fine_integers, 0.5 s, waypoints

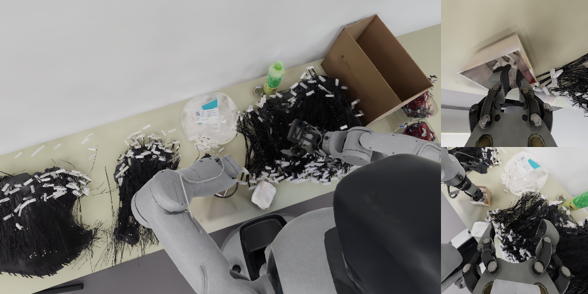R 378 -91 235, 49 58 -65, 77 -64 0, 89. L 330 158 34, 0 -1 -100, 39 -92 1, 9. Camera 186 221 1156, 25 -8 -96, -31 -95 0
37831,-9076,23473,-23256,-10890,-10756,8883,33018,15816,3367,30702,6156,-8,869

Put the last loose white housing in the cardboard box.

37860,-9069,23483,-23244,-10909,-10780,9034,37317,14714,8717,30823,5794,23,3679
